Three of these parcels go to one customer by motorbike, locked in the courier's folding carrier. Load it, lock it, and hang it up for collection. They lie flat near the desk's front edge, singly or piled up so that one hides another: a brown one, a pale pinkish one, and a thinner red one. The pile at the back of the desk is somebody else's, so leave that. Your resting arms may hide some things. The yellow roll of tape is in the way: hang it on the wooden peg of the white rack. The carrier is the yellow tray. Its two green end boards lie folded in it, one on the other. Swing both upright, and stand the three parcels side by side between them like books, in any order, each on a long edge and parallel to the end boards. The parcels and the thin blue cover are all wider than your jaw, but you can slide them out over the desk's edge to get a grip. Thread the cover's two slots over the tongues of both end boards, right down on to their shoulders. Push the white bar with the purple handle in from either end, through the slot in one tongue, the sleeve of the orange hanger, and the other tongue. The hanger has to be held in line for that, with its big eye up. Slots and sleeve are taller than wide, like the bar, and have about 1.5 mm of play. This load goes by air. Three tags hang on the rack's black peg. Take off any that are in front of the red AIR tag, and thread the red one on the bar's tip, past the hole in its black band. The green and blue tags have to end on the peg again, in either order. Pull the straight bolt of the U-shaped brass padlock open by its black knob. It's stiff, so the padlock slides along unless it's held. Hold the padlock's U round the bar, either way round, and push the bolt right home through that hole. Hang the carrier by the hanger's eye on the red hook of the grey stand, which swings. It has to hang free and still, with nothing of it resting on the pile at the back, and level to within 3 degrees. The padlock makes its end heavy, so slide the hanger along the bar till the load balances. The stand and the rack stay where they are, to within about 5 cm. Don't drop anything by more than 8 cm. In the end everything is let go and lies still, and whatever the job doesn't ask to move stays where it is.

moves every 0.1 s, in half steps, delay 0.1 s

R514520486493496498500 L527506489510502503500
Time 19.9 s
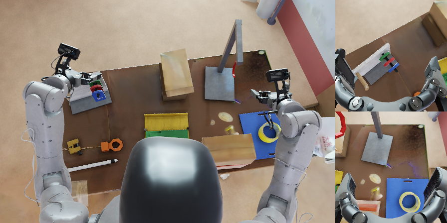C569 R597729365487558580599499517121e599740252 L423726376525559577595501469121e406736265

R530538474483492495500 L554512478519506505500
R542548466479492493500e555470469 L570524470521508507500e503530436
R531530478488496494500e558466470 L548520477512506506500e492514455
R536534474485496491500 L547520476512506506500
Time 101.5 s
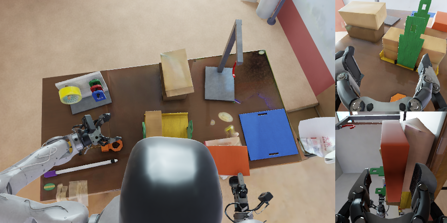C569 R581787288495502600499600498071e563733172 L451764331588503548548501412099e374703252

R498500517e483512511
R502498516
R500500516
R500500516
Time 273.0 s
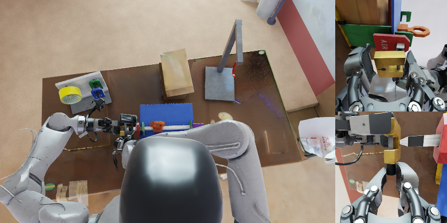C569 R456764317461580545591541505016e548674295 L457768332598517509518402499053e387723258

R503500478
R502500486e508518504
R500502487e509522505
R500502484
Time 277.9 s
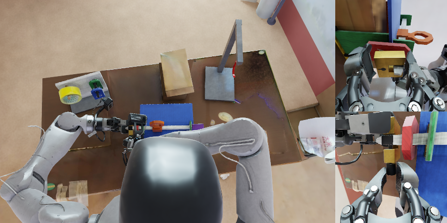C569 R464765318461581545591541505016e557675297 L465768333598518509518402499053e388724260

hold
hold
hold
R500498500500500500514 L502500499500500497516
R500498500500500500513 L502500499500500497516
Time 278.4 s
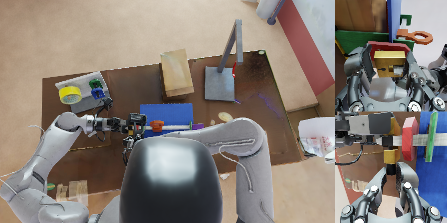C569 R464765318461581545591541505016e557675297 L465768333598517509518402499053e388724260

R500500500500500500510 L502502499500502500513
R502504496 L496506501
R502504496 L495504504
R502504496 L497504502
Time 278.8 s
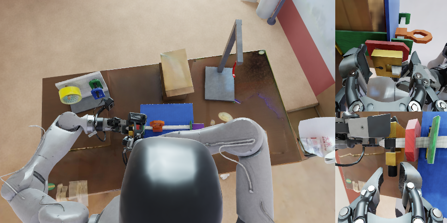C569 R464764318461580545591541505027e557675297 L466767333598516508517401498067e389724260

R502504496 L497504502
R514480482 L497504502
R524456469 L496504501
R517456474 L496504501
R521458488505500496500 L467498500
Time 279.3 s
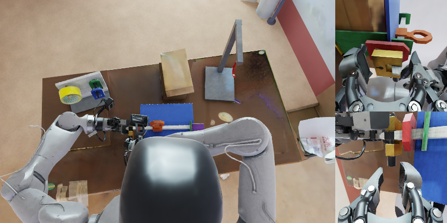C569 R467759315462580545591541505027e560672296 L466768333598517508517401498067e388724260

R532452495508502491500 L438494498
R523460497505502493500 L440498502
R525464509510502490500e495444484 L443492499499496508500
R535462518513502484500e487432477 L438484496498498514500
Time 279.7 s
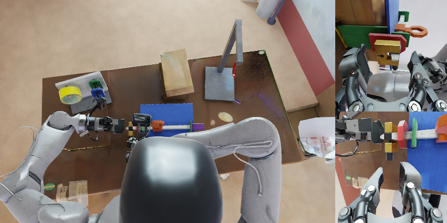C569 R472751314467580550593536505027e562665295 L457766332598517508518402498067e386721259

R532462521515500483500 L435480498500498516500
R533468522515502483500 L438478496500500516500
R535470521516502482500 L434476494498500517500
R533474520515502483500e477440467 L435476498499498518500
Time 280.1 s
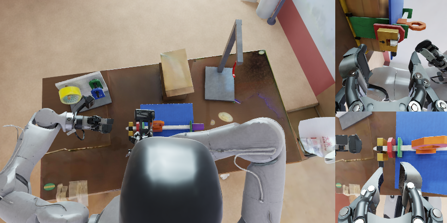C569 R479744319477578559597524506027e560654290 L445762331596528508528404500067e380714256

R536480523515502483500e469438464 L463484501500498510500e482464496
R538480529516502482500 L488494502
R533486522513502484500
R520494509508502491500e477472477
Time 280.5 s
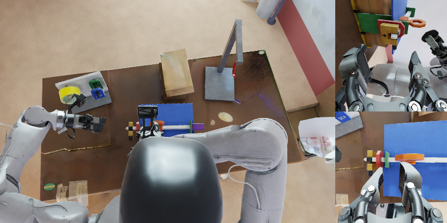C569 R485739324487573567599512506027e556645285 L439759331594533508533406500067e377708255

R516498508507500492500e473470475
R519496511507500489500
R519496511505502491500
R515498509505502493500
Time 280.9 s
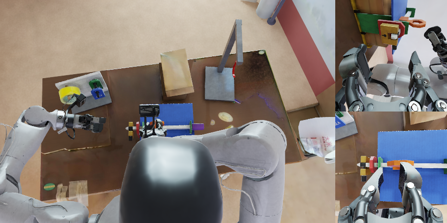C569 R488738327491570571600506506027e552641282 L439759331594533509533406500067e376708255

R513498507505500493500
R514500504502500493500e482484484 Le498488507
R512500506503500495500e481484482 Le498488507
R513498507505502493500
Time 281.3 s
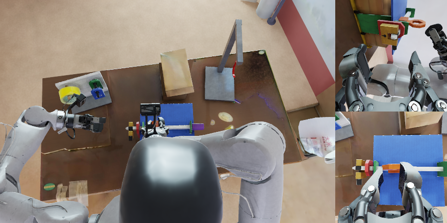C569 R491737329494567574600502506027e551639280 L438759331594533509533406500067e376707256

R510502503
R504502499
hold
R503502498
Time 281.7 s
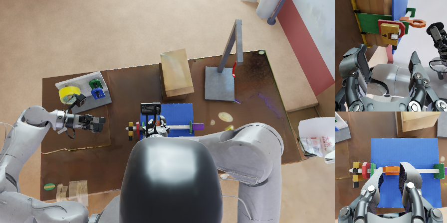C569 R492736330496566575600500505027e549638279 L438759331594534509534406500067e376706256

R503504498
R503504498
R502502499
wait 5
R500502497500500500540
R500502497500500500540
R499502498500500500540
R500502500500500500527
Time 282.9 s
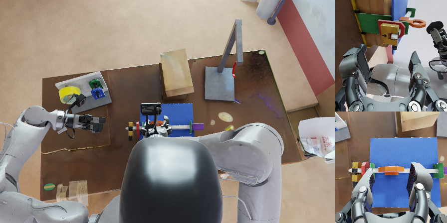C569 R492737329497566575600500505065e549638279 L438759331594534509534406500067e376706256

R500500500500498500515
R500500500500498500505
hold
hold
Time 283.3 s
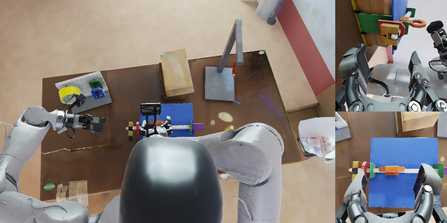C569 R492737329496566575600500506085e548638279 L438759331594534509534406500067e376706256

hold
R501516504511502501500
R500530510522502503500
R501548502523498500500
R501546502519498498500e478566540
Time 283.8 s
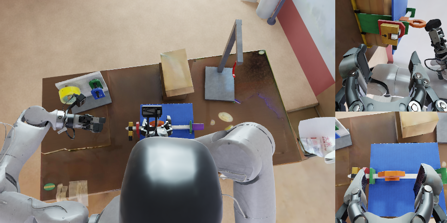C569 R492739331495557582600502504085e545642281 L438759331594534509534406500067e376706256

R502542499513500497500e494570543
R499530496
R499522498506500501500
R498516504511500501500e498538520
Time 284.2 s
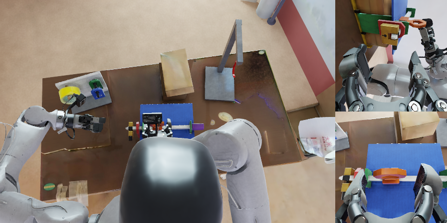C569 R492745332496549587600501505085e542652287 L438759331594534509534406500067e376706256

R500520500507500499500e502542522
R500522500506500501500
R500516503508500501500
R500518500507500499500
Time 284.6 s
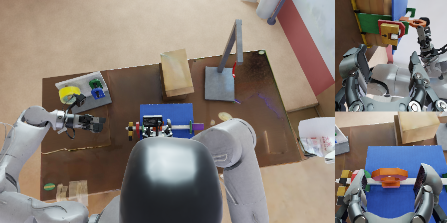C569 R492748332495543590600501505085e541658289 L438759331594534509534406500067e376706256

R497516500506500501500
R497508500e503520508
Re509512508
hold
